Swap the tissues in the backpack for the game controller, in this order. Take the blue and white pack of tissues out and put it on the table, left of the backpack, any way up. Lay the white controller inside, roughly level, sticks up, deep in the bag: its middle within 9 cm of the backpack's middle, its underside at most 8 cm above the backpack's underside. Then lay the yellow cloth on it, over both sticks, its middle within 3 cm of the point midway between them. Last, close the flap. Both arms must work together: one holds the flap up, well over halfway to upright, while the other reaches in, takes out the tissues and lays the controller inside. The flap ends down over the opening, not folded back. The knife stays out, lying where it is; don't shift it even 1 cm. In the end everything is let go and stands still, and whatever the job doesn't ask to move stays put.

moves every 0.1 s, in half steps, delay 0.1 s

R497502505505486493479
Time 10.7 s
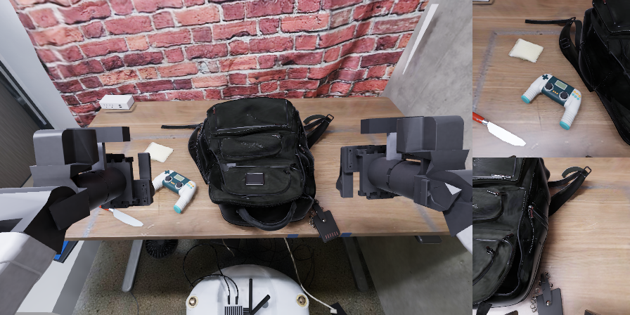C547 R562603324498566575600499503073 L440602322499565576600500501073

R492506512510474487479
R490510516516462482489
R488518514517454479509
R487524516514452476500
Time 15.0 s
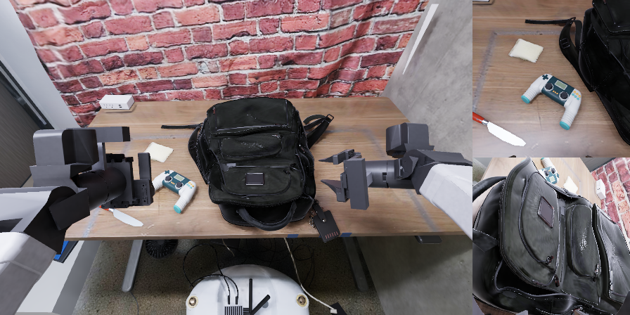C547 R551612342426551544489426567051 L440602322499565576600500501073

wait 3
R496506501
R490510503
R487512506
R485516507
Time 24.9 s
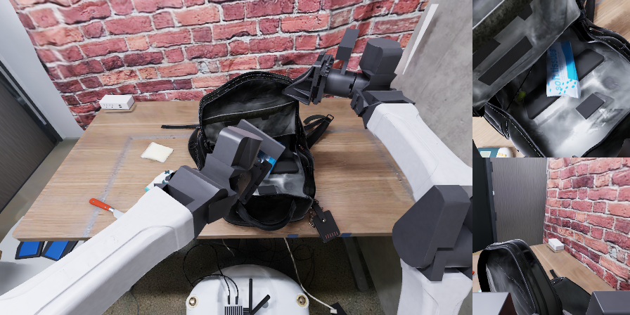C547 R528574381412502547547494588022 L498606333524559577579534450045

R495478507505506503500 L523510513503504508500
R497478505507506502500 L523510513503504508500
R495478507507506502500 L520510512503504508500
R495478507507506502500 L520512512503504508500
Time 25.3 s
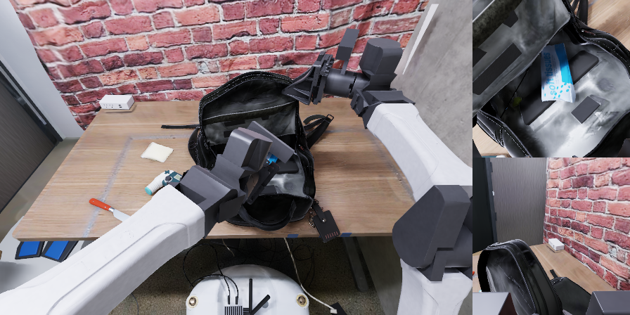C547 R528574381412502547547494588022 L501607334525558577577537448045

R495478507507506502500 L519512511502504506500
R497478505507506502500 L513510510
R497478505507506502500 L509508508
R497478505507506502500 L506506508
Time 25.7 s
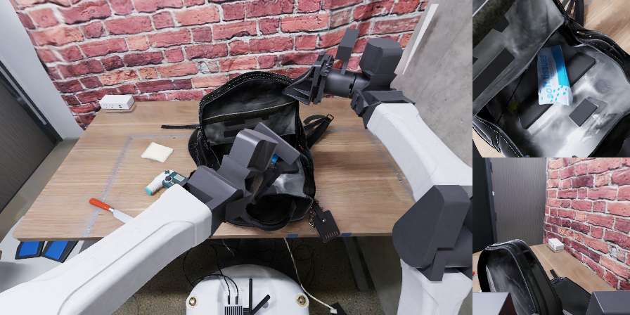C547 R528574381412502547547495588022 L503608334526558577575538447045

R497478505507504502500 L505506506
R497478505507504502500 L505506506
R497478505507504502500 L505508506
R495478507508504501500 L505508506
R497478505508504501500 L505508506
R497478505508504501500 L505508506
R497478505508504501500 L504508505
R497478505508504501500 L502504503
R497478505508504501500
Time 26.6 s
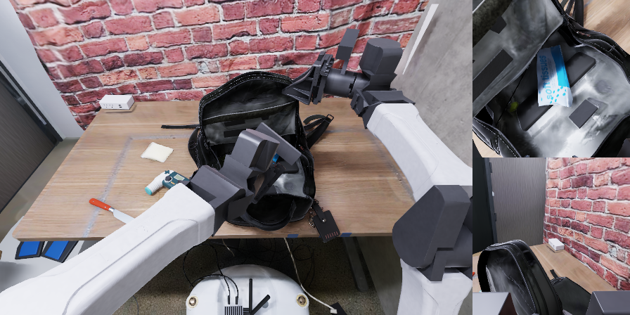C547 R528574381412502547547495588022 L504609335525558577575539446045

R497478505508504501500
R495480504508504501500
R495482504506504501500
R496486501
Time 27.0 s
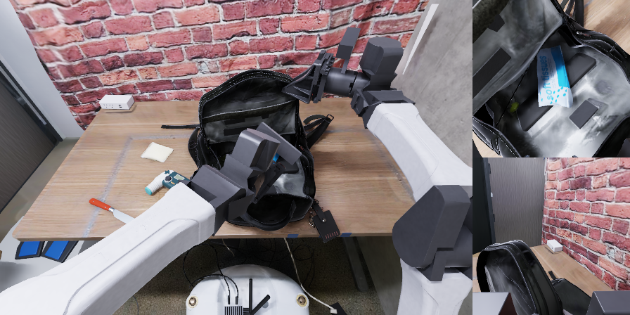C547 R528573381412501548548494587022 L504608335525558578575539447045

R496488501
R496488501
R496488501
R494488499
R494490499
R494490499
R494490499
R494490499
R494490499
R494498499 L501508514500512510511
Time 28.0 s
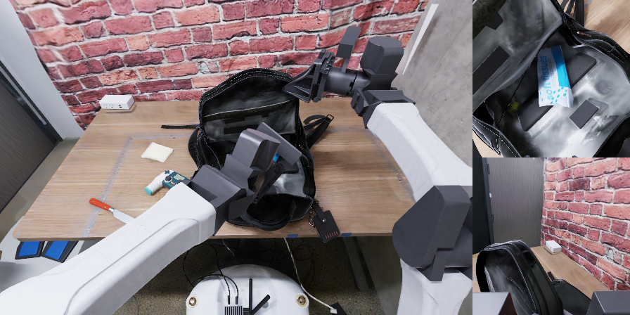C547 R528573382413501549549494587022 L504608335525558578575539447045

R494504499 L502514529501526520511
R496504498 L503522539501536527506
R496504498 L501526543498544530500
R495506497 L499524544499546531500
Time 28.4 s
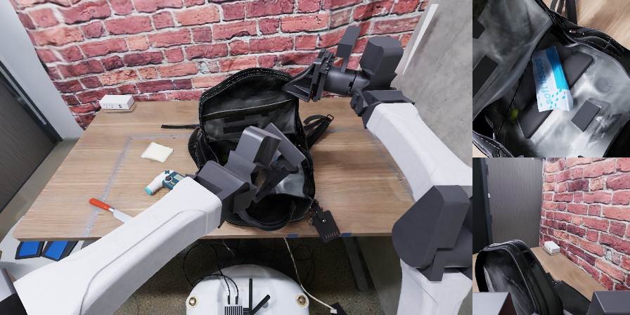C547 R528572382413500549549493587022 L504611340528561574562547438056

R496506495 L504520543499548531500
R496506495 L504524537498550532500
R496506495 L502528534495552535500
R496506495 L498534532493552536500
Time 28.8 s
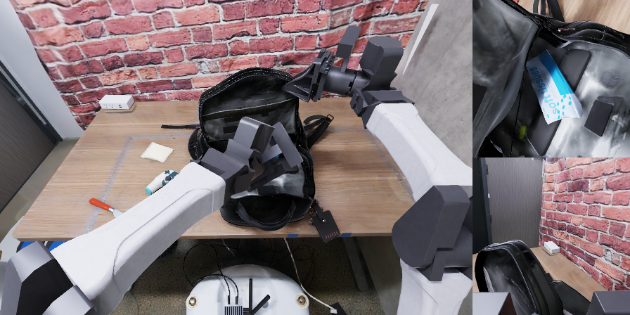C547 R528572382413500550549493587022 L505613349534563570541557428056

R496506495 L496536531493550536500
R496506495 L496538527493550536500
R496506495 L497540525491550537500
R496506495 L497542522491550537500
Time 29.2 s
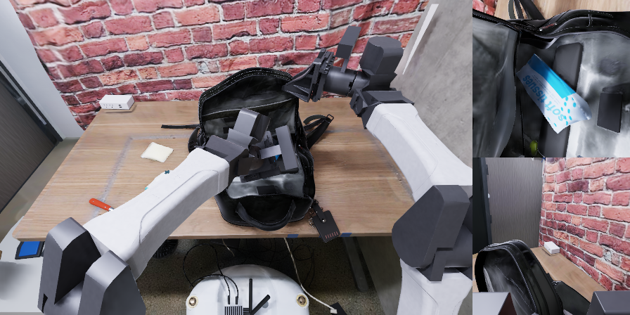C547 R528572382413499549549492587022 L506616357537569562514562423056

R498504494 L496544521491550537500
R498500494 L497556515491544530500
R498496494 L497562510490536526500
R499494493 L498562507489526519500
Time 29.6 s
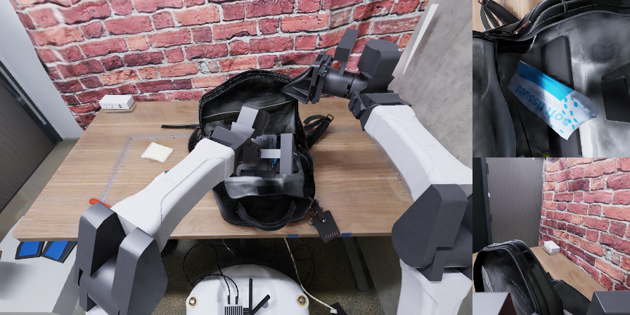C547 R528574382413500549549492587022 L507621362538575554488562422056

R499494493 L500554503490520513500
R499494493 L500544500492516509500
R499494493 L499534498495512507500
R499494493 L497528500495510504500
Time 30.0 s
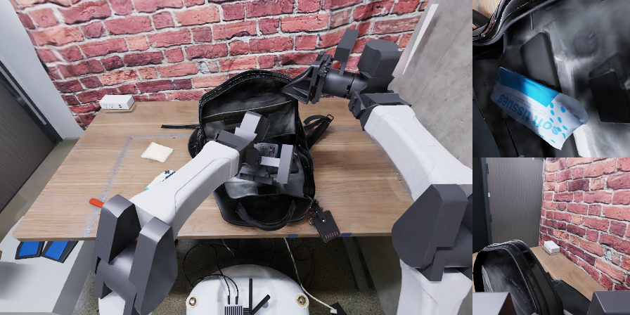C547 R528574382413500549549492587022 L508628363537579550478559423056

R499494493 L497530500495508504500
R498494494 L498534501494506502500
R498494494 L498536501494506502500
R499494496 L498534501494506502500
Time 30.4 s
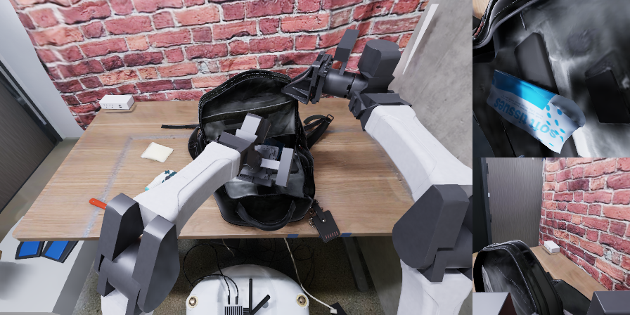C547 R528574382413500550549492587022 L508630363537580548474559423056

R499496496 L498526501496504501500
R499496496 L499518498494504499500
R499496496 L499514498
R499496496 L499512498
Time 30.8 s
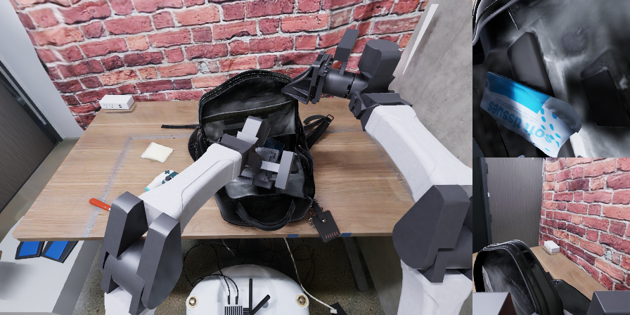C547 R528574382413500550549492587022 L508632364536580547472558423056

R498496497 L497512500
R498496497 L497510500
R499496498 L496510498
R499496498 L496510498
R498496497 L496510498
R499496498 L496510498
R499496498 L496510498
R499496498 L496510498
R499496498 L496510498
R499496498 L496510498
R499496498 L496508498
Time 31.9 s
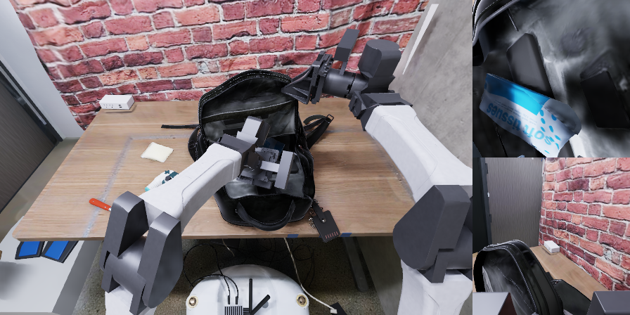C547 R528574382413500550550493587022 L508633364537580546472557423056

R499496498 L498506497
R499496498 L499504496
R499496498 L499504496
R499496498 L498504497
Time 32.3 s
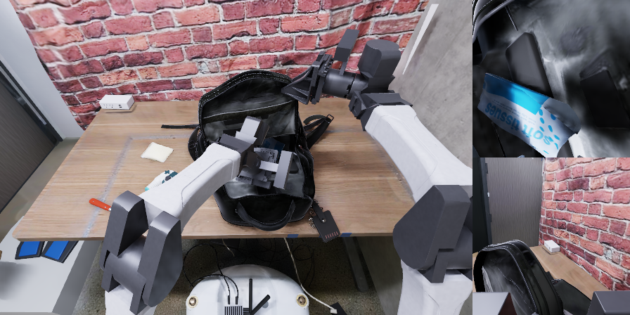C547 R528574382413500550549493587022 L508633364538581546472557423056

R499494498 L498504497
R499494498 L498504497
R499494498 L498504497
R499494498 L498502497
R499494498 L498502497
R499494498
R499494498
R499494498
R499494498 L498514501498500501500
R499494498 L498528501495500504500
R499494498 L502538506
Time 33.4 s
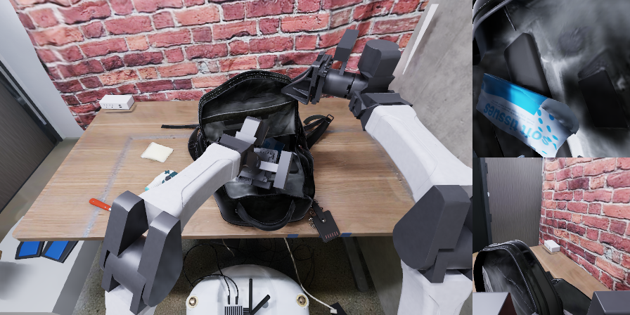C547 R528574382413501550550493587022 L508634364537581545472556422056

R499494498 L507542512498500501500
R499494498 L512528518503500498500
R499496498 L516512526509500495500
R499496498 L521500532514500492500
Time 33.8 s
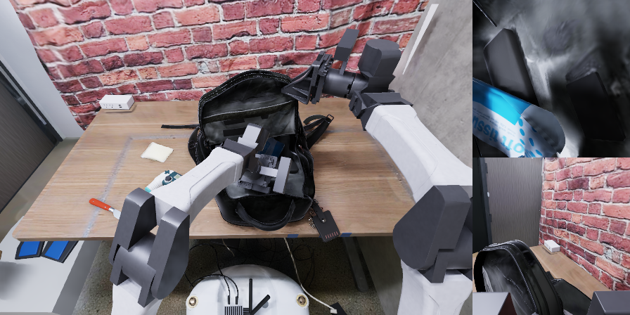C547 R528574382413501550550493587022 L508641364536583543471553421056

R499496498 L521498537517500492500
L518498529512500493500
R499496498 L513496520509500495500
R499496498 L510494515508500497500
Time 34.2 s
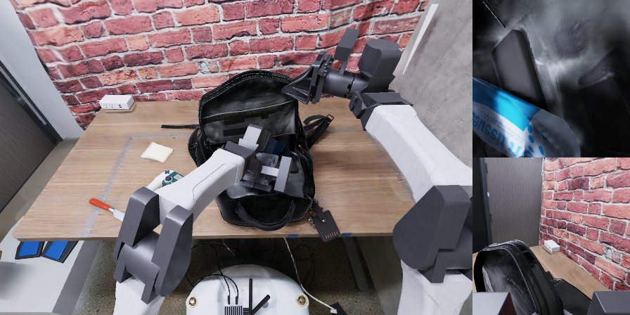C547 R528574382413501550550493587022 L510641367538581546472557423056

R499496498 L508494514508500497500
L507494512508500497500
L509494511506500498500
L507502509504500499488
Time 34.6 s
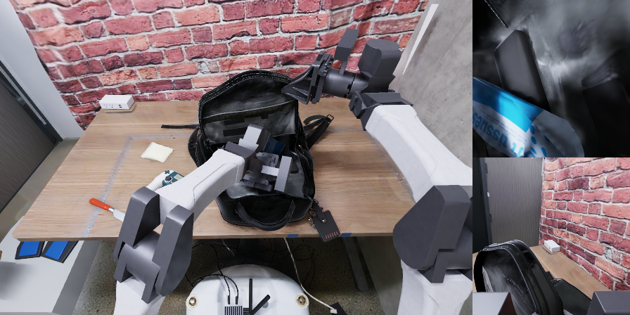C547 R528574382413501550550493587022 L510641368538580546472558423056

R499496498 L506506508502500499488
L506506508502500499460
R499496498 L504510505500498500460
L501512502500498500468
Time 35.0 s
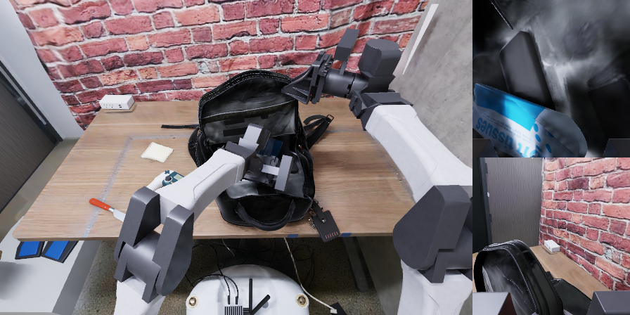C547 R528574382413501550550493587022 L511639370540578549472561426019

L498522494496498501482
L498522494496498501482
L498522494494498502482
L485500481492494499490
L471480467488490497490
L460462450485486494490
L450444435481484492490
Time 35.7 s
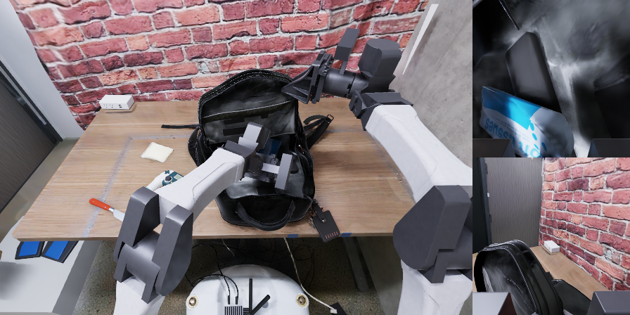C547 R528573382413500550550493586022 L510638368539578548474560424018

L448424419485486491490
L456408412491490489490
L462398407497494487490
L470388411503496485490
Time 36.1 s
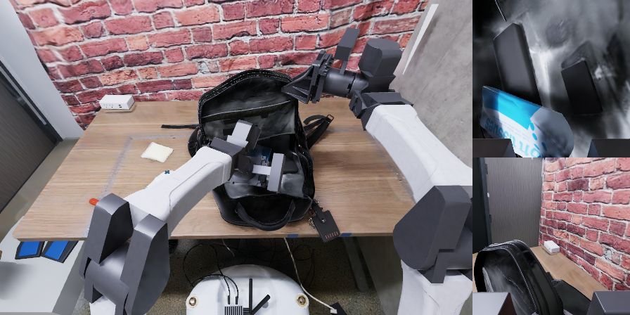C547 R528573382413500550550493586022 L501631355538583542478552417018

L471390413503496485490
L470398411503496485490
L471406408502496486490
L470412404500496487490
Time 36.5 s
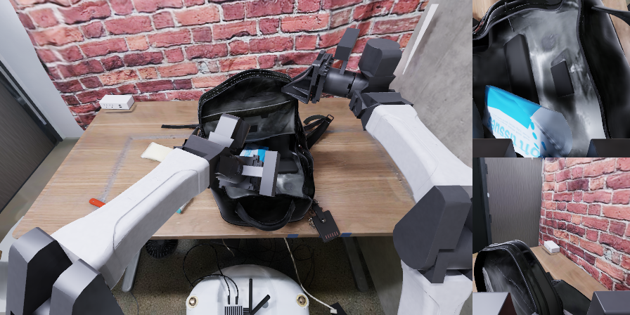C547 R528573382413500550550493586022 L496617342542580543482553417017

L466414407502496486490
L461418409502496486490
L448432419511498478490
L441444429520500471490
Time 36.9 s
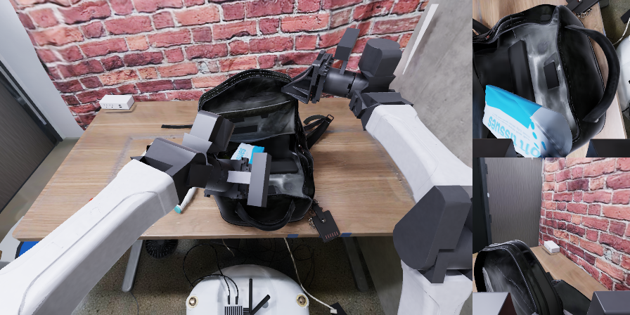C547 R528573382413500550550493586022 L490606328546577544485555418017

L447458453522500473490
L448454480526502474490
L450450499533506477490
L443456499532508479490
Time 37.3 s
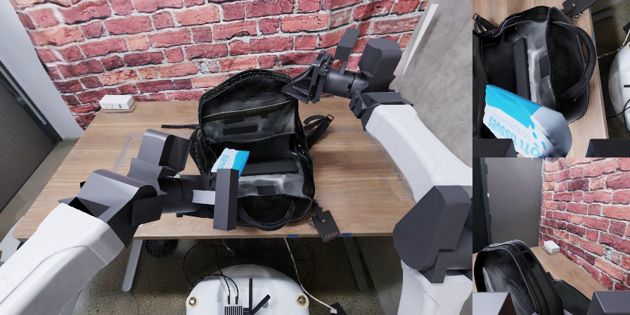C547 R528573382413500550550493586022 L477605321552570549494560420017

L435460498532508485490
L437458501533512487490
L440462505530514489490
L458468502527514492490
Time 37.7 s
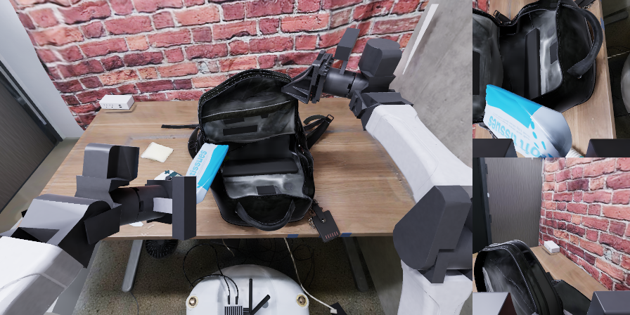C547 R528573382413500550550493586022 L462603320555563555500566425017

L472470500525514493490
L478474495522514495490
L478472495522514495490
L476472496520510497490
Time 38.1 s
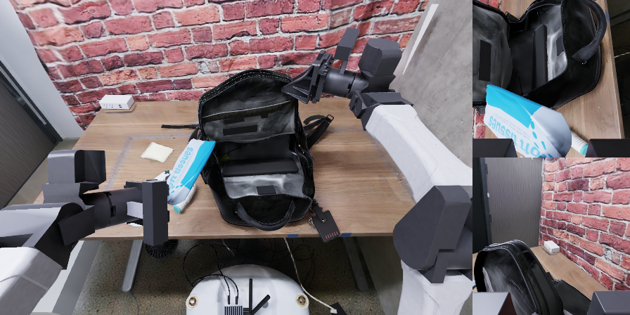C547 R528573382413500550550493586022 L455602321558558558500571429016

L484478492516510498490
L493482491514510499490
L494484489512510498490
L494484489512508498490
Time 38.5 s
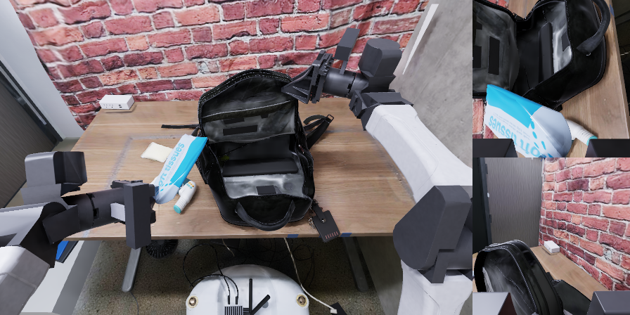C547 R528573382413500550550493586022 L451601321560555559500573432016

L493486491512506498490
L492486493512506498490
L497486492509506498490
L502486493509506498490
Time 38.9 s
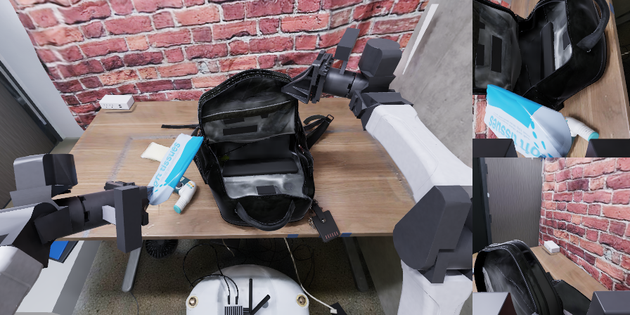C547 R528573382413500550550493586022 L448601321560553560500575434016

L508488494507506499490
L509486495507504499490
L508488497507504499490
L508488497507502499490
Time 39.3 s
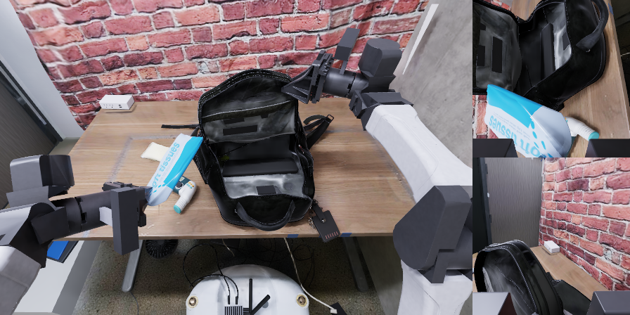C547 R528573382413500550550493586022 L449601321561553559499575434016

L508488497507502499490
L508488497507502499490
L506486498507502499490
L506486498507502499490
L506486498507502499490
L506486498507502499490
L506486498507502499490
L506486498507502499490
L506486498507502499490
L504486499507502499490
L502490503
L501494504
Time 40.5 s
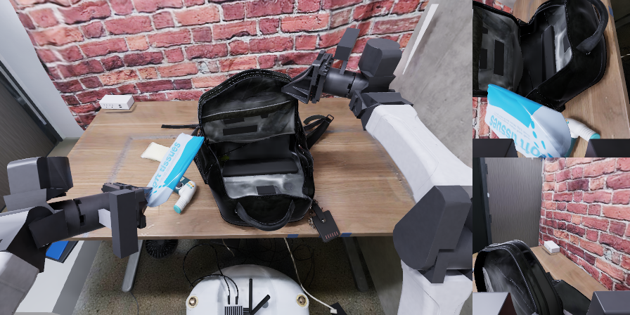C547 R528573382413500550550493587022 L449600320562551560499576435016

L500498503
hold
hold
hold
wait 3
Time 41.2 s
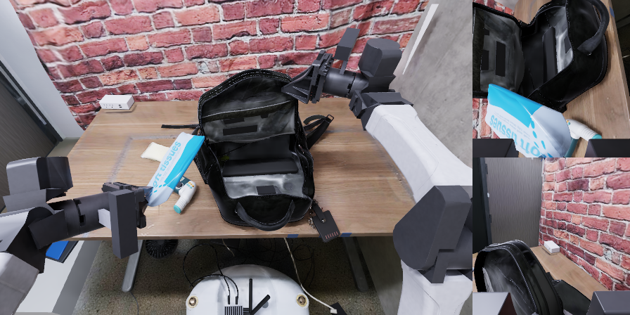C547 R528573382413500550550493587022 L449600320562551560499577436016

L470506501498490504490
L442514501497482505490
L416520500495474507490
L435520498495480507490
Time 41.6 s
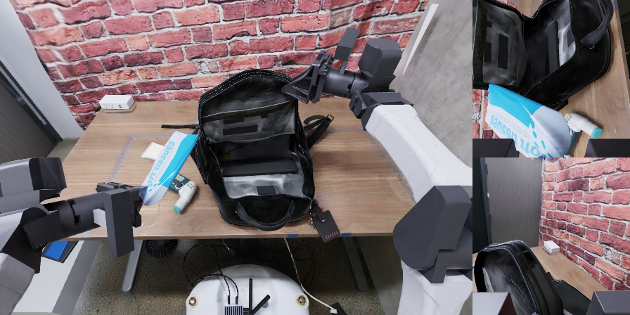C547 R528573382413500550550493587022 L443600321557551564503577436016

L438526506491480507490
L432532514489476509490
L418538522487472510490
L408542535487462513490
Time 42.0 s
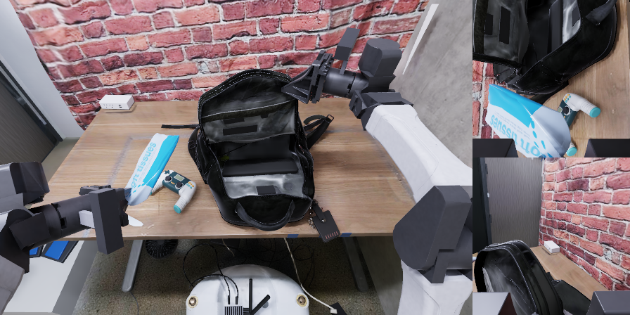C547 R528573382413500550550493587022 L434603321550553568508576435016

L412540547487454513490
L419538559488450514490
L417538566487446513490
L436532554490456510490
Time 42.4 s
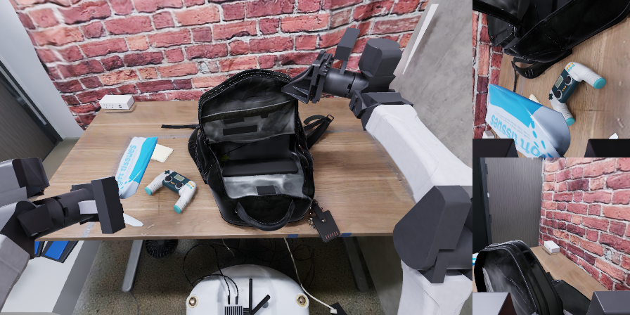C547 R528573382413500550550493587022 L423609329533560573516573433016

L432526556490454510490
L430516563494452512490
L439508559497460512490
L436508564497456512490
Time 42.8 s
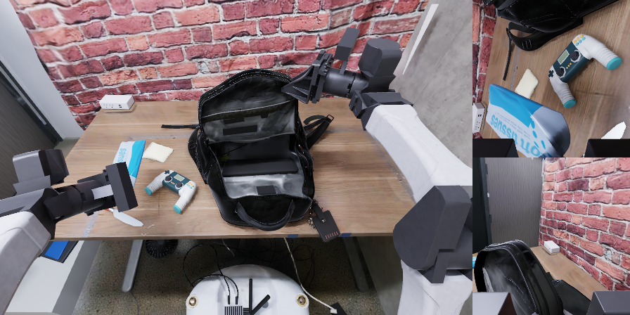C547 R528573382413500550550493587022 L416615336517566573526569432016

L431508565496452514490
L439502559499458511490
L436508561497456512490
L432514559496452514490
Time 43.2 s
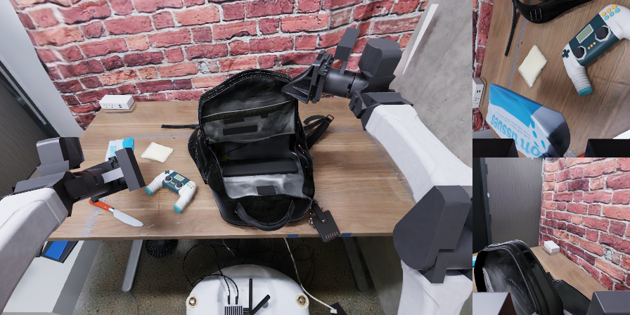C547 R528573382413500550550493587022 L409618344503569573533568435016

L441508555497458512490
L440514556497456512490
L437516555494454512490
L443510550496458511490
